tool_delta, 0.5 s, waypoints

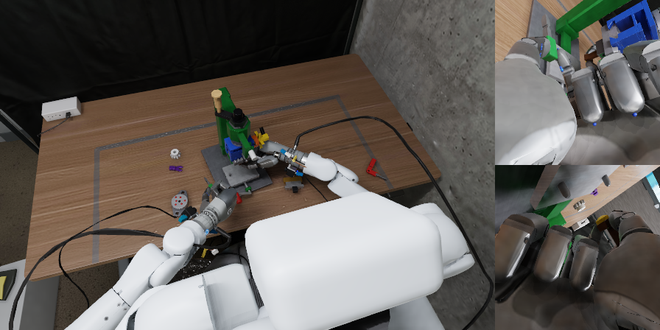R -24 893 583, -81 50 -31, 35 -1 -93, 10, tips -57 -154 228, -56 -173 230, -30 -144 134, -9 -147 131, 10 -154 122. L -114 867 468, -44 28 85, 89 -4 46, 9, tips -55 159 219, -57 179 223, -30 153 127, -9 155 124, 10 161 115. Camera 993, 0 84 54, 100 0 0

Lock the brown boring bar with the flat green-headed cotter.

R500500500500500500490t500500500i500501500 L502616461487501502491t500500500i500500500r500500500
